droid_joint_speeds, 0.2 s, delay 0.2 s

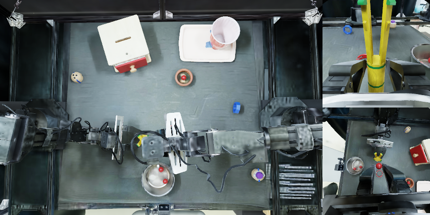R joints 5 2 8 1 41 0, -49 21 219, -6 61 -79, 100 10 0, 18. L joints -10 18 64 -5 -74 1, -51 67 75, -9 -98 -16, -100 9 0, 29. Camera 3 -6 849, 8 1 -100, 0 -100 -1

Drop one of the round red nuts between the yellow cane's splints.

[0.00, 0.00, 0.00, 0.00, 0.00, 0.00, 1.00, 0.00, -0.01, 0.00, 0.00, 0.01, 0.00, 1.00]
